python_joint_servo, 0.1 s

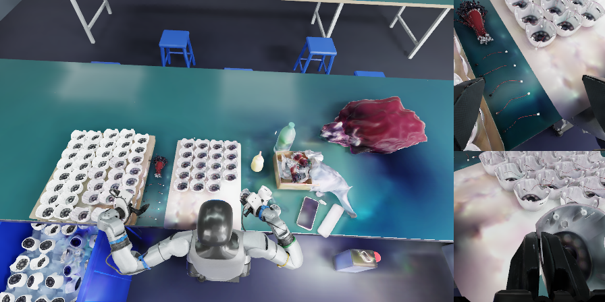R joints 7 -51 -27 -59 64 58 23, 208 -101 143, 57 68 -45, 78 -63 3, 5. L joints 51 70 89 -5 -41 49 -83, 164 342 210, 71 -40 -59, -45 -89 6, 82. Camera -192 -15 1181, 54 0 -84, 3 -100 3
right.servo_j([0.129, -0.887, -0.477, -1.024, 1.119, 1.004, 0.396])
right.gripper.move(0.005)
left.servo_j([0.883, 1.223, 1.555, -0.089, -0.717, 0.862, -1.455])
left.gripper.move(0.082)

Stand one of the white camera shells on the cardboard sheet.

right.servo_j([0.047, -0.910, -0.397, -1.024, 1.158, 1.042, 0.338])
right.gripper.move(0.000)
